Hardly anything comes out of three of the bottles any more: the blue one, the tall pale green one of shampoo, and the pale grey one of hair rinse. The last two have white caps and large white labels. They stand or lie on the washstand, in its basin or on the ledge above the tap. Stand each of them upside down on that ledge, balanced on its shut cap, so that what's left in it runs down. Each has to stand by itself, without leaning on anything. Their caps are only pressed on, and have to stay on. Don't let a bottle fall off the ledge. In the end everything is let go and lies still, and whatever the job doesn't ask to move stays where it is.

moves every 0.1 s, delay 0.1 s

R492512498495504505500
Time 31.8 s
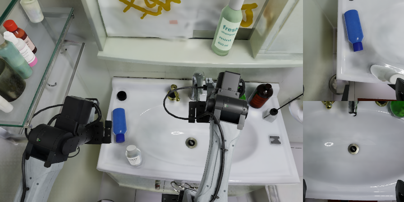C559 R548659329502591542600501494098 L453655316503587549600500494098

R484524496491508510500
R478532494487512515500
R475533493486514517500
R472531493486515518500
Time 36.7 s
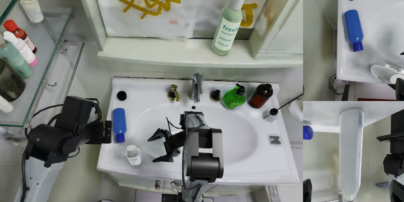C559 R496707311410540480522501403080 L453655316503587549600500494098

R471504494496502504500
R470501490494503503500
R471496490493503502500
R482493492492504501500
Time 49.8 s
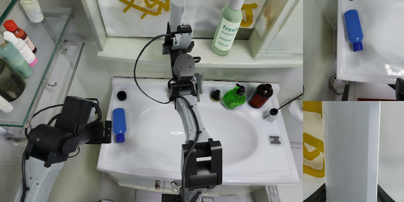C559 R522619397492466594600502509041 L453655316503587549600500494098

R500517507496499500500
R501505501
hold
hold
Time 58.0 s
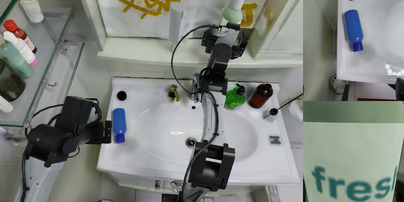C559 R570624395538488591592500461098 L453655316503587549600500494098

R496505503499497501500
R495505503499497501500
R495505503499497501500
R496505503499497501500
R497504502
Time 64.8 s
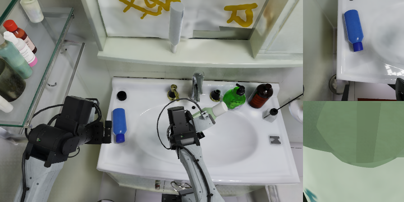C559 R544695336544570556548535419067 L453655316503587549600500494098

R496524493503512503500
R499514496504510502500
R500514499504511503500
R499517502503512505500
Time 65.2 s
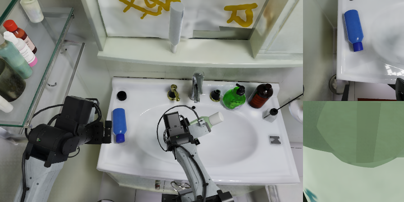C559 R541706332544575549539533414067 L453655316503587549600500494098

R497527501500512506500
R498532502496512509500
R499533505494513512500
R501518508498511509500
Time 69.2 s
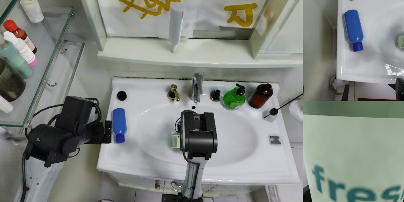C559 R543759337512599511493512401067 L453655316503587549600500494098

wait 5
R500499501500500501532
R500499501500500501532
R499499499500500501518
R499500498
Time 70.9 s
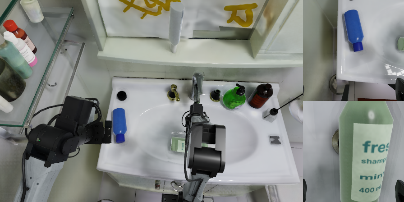C559 R549740334498600507487507401098 L453655316503587549600500494098

R503488503507474519500
R495494506510456510500
R490499504512438502500
R491500503514428498500
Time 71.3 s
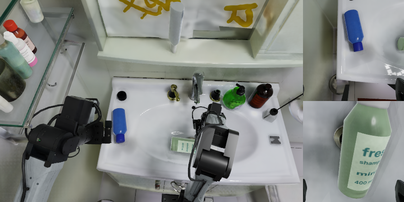C559 R551737335484598510515512402098 L453655316503587549600500494098

R494501502515422495500
R495502502515418494500
R495502501516417493500
R495502501516416493500
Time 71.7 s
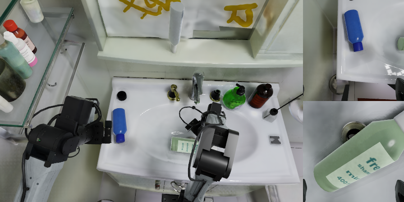C559 R551737335483598510578520441098 L453655316503587549600500494098

R495502500515416493500
R495502500515415493500
R495502501516415493500
R495502501516415493500
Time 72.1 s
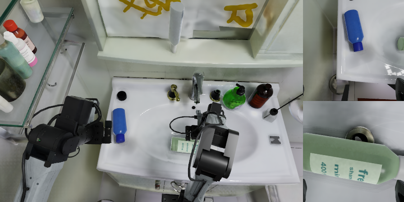C559 R551737335483598510597515518098 L453655316503587549600500494098

R495502501516415493500
R495502500515415493500
R495502500515418493500
R495502501515420494500
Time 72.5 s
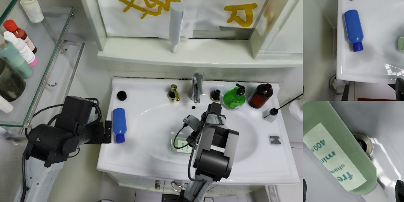C559 R551737335483598510555501584098 L453655316503587549600500494098

R495502501511443496500
R495502501507464499500
R495502500503481501500
R495502500501490502500
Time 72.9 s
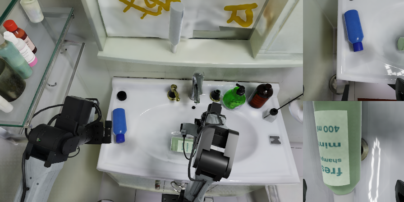C559 R550737335483598510513492599098 L453655316503587549600500494098

R495502501501494502500
R496502501501496503500
R495502501500497503500
R496502501
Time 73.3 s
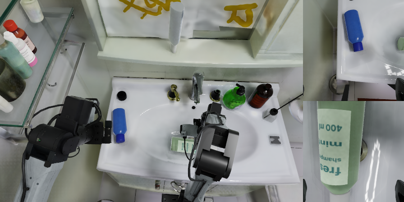C559 R550737335483598510508491599098 L453655316503587549600500494098

R497502501
R498503499
R498504498
R499503498
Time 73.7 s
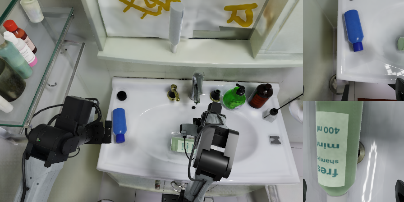C559 R550737336481598511507490599098 L453655316503587549600500494098

R499502498
hold
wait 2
R504504498493503501500
R508508497486505502500
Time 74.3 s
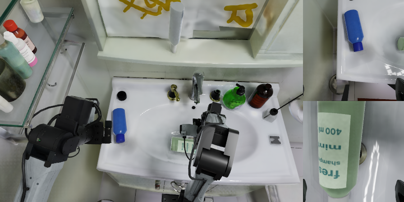C559 R549737335480598508507494600098 L453655316503587549600500494098

R509520497485505501500
R509530497486506499500
R505536493490505498500
R502535492493504498500
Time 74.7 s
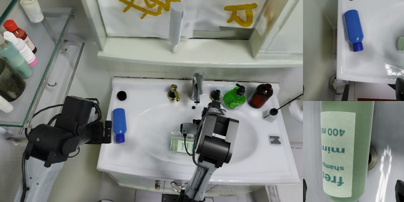C559 R550746334475597493510510599098 L453655316503587549600500494098

R500530493496503497500
R499524490495502498500
R497522487495502498500
R496520487496501498500
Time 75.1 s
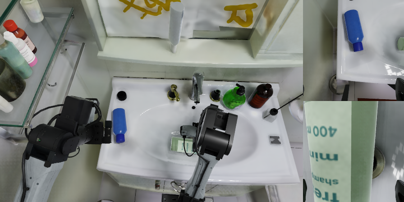C559 R550753335476597492513511599098 L453655316503587549600500494098

R496518487496501498500
R495516487496500498500
R496515487497500498500
R496514487497500498500
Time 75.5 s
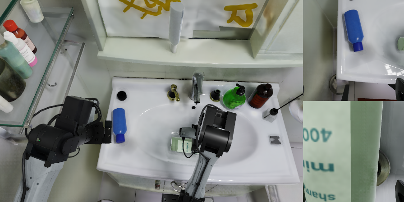C559 R549757334476597492513511598098 L453655316503587549600500494098

R496513487496500498500
R495513487496500498500
R496511488496500498500
R497508488497500498500
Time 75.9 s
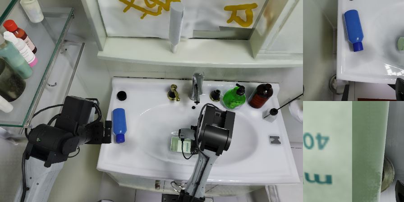C559 R548760334476597492513512598098 L453655316503587549600500494098

R498506489497500498500
R498505489497500498500
R499505489497500498500
R499505489497500498500
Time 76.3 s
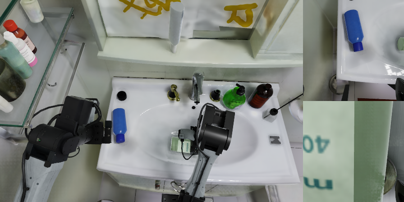C559 R548761333476597491513512598098 L453655316503587549600500494098

R499503492497500498500
R500502496
R500501498
R500501498
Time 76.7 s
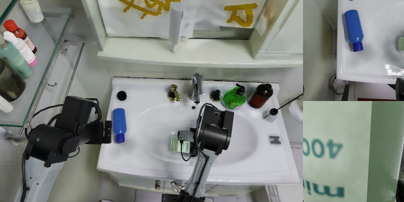C559 R548761331478597489514514598098 L453655316503587549600500494098

hold
hold
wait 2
R500500501501500500494
R500500501501500500494
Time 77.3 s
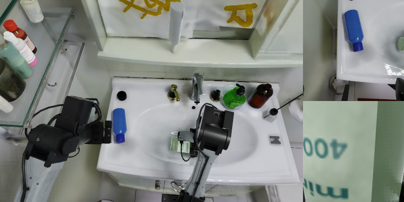C559 R548762331478597489514514598096 L453655316503587549600500494098

R500500500500500501488
R500499500500500501488
R500500502501500500488
R500500502501500500488
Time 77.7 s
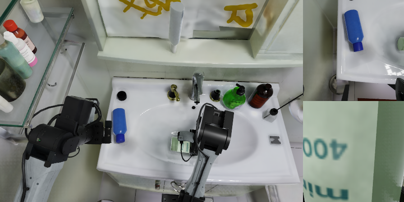C559 R548762331478597490514514598079 L453655316503587549600500494098

R500499500500500501488
R499499499499500501488
R500499499499500501494
R500499499500500501494
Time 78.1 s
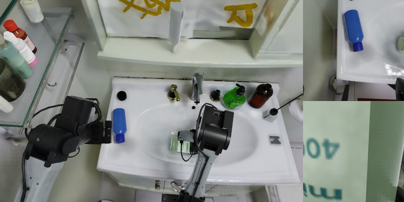C559 R548762331478597490514513598075 L453655316503587549600500494098

R501488500500501501494
R502477500500501502504
R506461499503504506500
R513447504509508509500
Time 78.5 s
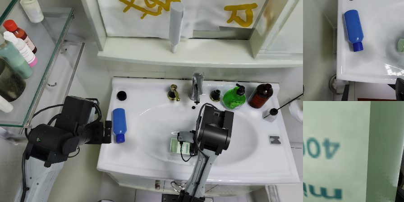C559 R547759327475595483514521597075 L453655316503587549600500494098

R518440509517512513500
R516440510521514515500
R509443507522513517500
R505445505522513517500
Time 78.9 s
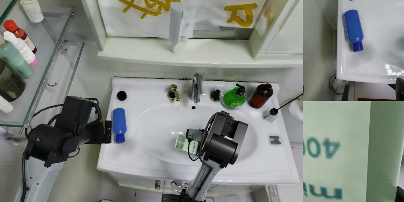C559 R554744324462593497528514595075 L453655316503587549600500494098

R504444508524514516500
R505441511526515515500
R504436514528515513500
R504432515529516512500
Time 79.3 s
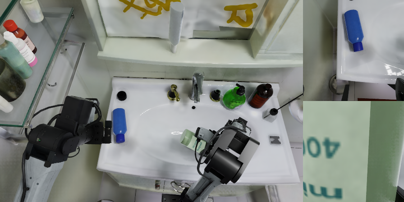C559 R556732323453587515541506591075 L453655316503587549600500494098

R500424520529516509500
R498418523529516508500
R492413528527515507500
R489412530524515508500
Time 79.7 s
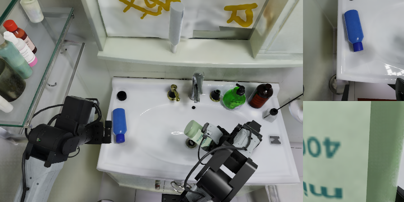C559 R557712325453578542556489582075 L453655316503587549600500494098

R491431526519511507500
R491427529519511506500
R487420532519511506500
R489429528518508505500
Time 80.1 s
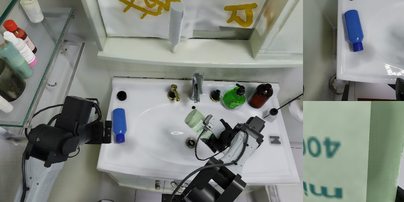C559 R555699330457573553566486574075 L453655316503587549600500494098

R490420530521509506500
R490416532522510508500
R491426527520507506500
R491416527521508508500
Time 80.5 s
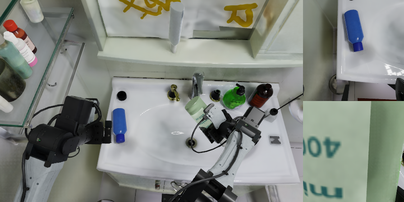C559 R554686336462568563573481565075 L453655316503587549600500494098

R492411528522508510500
R493421523521506508500
R492414522522506509500
R490430513518502507500
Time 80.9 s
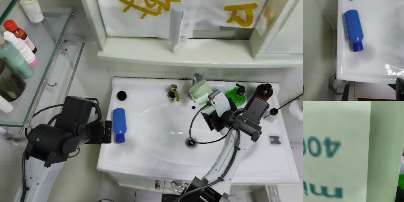C559 R556673344466559574582480554075 L453655316503587549600500494098

R492417518521504508500
R491429512519501505500
R491417516521503507500
R489429510518500505500
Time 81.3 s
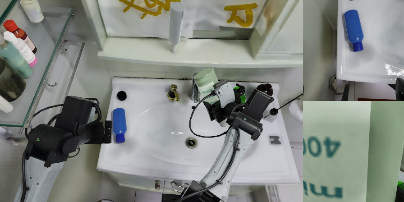C559 R557662349469550581587482545075 L453655316503587549600500494098

R491416514521502506500
R491429508518500504500
R491418512520502505500
R491411515521504507500
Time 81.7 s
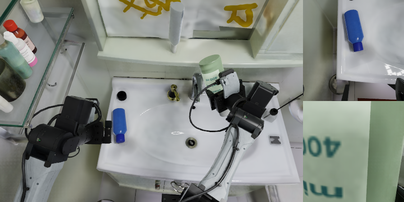C559 R558649355472539588591483537075 L453655316503587549600500494098

R491421511518502505500
R493418511518504506500
R496415515520507507500
R496426512518506505500
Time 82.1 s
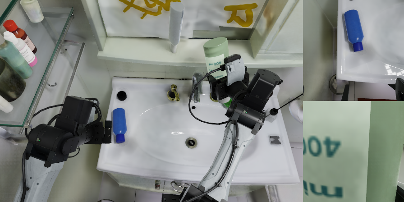C559 R558633362474525593594485531075 L453655316503587549600500494098

R497422512519508507500
R499416518522509508500
R499425513520508506500
R503430517520509508500
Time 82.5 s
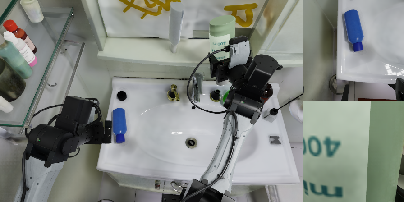C559 R558620371478511597597491523075 L453655316503587549600500494098

R506430526523511510500
R507436531523511509500
R506449522519510508500
R506454512516508506500
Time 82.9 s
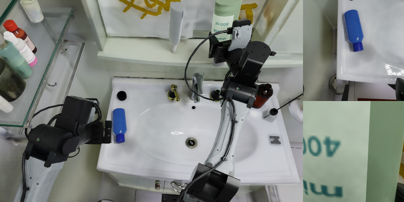C559 R560615384484499599599499516075 L453655316503587549600500494098

R505449505517507503500
R502448498516506500500
R499450495516505499500
R497451494515504498500
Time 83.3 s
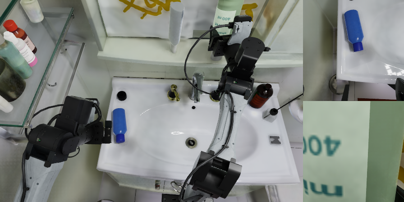C559 R562615389487496599599503513075 L453655316503587549600500494098

R496452495515504497500
R497453494514504497500
R497454495514503497500
R498455495514503497500
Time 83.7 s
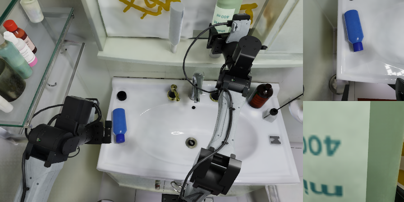C559 R561615392488494599599503512075 L453655316503587549600500494098

R498455494513503498500
R497455491513503498500
R498455489513503498500
R497455488512503497500
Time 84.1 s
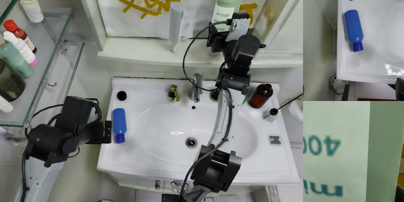C559 R561615394489493599599503512075 L453655316503587549600500494098

R497455488512503497500
R497455488512503497500
R497458487512503497500
R498466488509502498500
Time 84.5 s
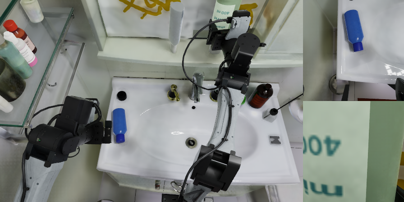C559 R561611394490489599599502510075 L453655316503587549600500494098

R498478490505501499500
R498486491503501499500
R498490492
R498491493
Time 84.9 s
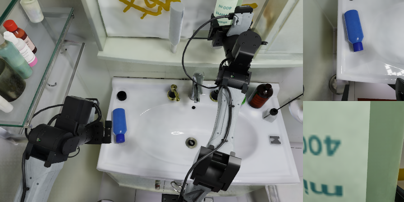C559 R561606393491485598600501509075 L453655316503587549600500494098

R497492493
R498494495
R499498498
R500502501
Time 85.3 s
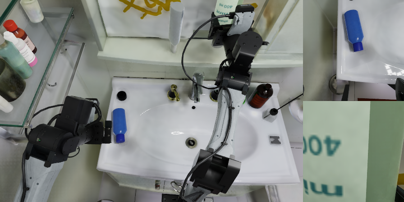C559 R561603391491482598600500509075 L453655316503587549600500494098

R500504502
R500504502
R500504502
R500504502
R501504502
R501504502
R501504502
R501504502
R500513508
R500519512
R500526515
R502534517496500502500
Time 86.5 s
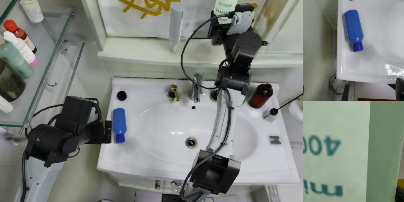C559 R559602390490478597600498510075 L453655316503587549600500494098

R504538517495501503500
R506537515495501503500
R506535514495501502500
R506534513495501502500
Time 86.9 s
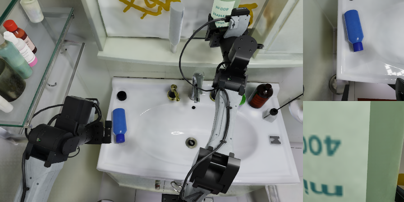C559 R559607392490479597599498510075 L453655316503587549600500494098

R505530512496501502500
R505530511496501502500
R505530511495501502500
R505528510495501502500
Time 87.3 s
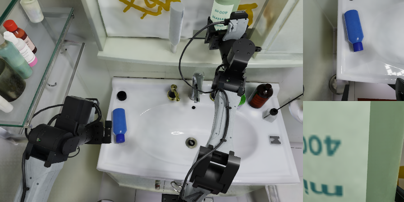C559 R559609392490479597599498510075 L453655316503587549600500494098

R505525509496501502500
R504522509496501502500
R504520508496501502500
R504520508497501502500
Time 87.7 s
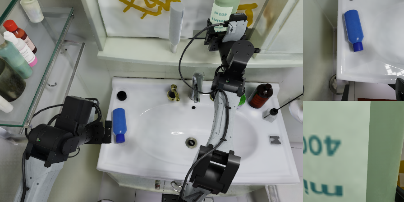C559 R559611393490480597600498510075 L453655316503587549600500494098

R504520508497501502500
R504518508497501502500
R503513507497500501500
R502508505
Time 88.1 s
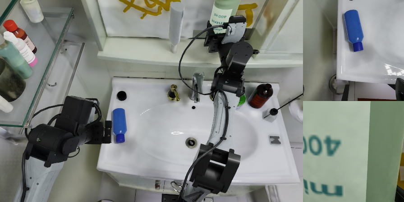C559 R560614394491482598600499509075 L453655316503587549600500494098

R501504502
R500503502
R501503502
R501503501
R500503501
R500503501
R500503501
R500503501
R500503501
R500503501
R500503501
R500503501499500500524
R500503501499500500524
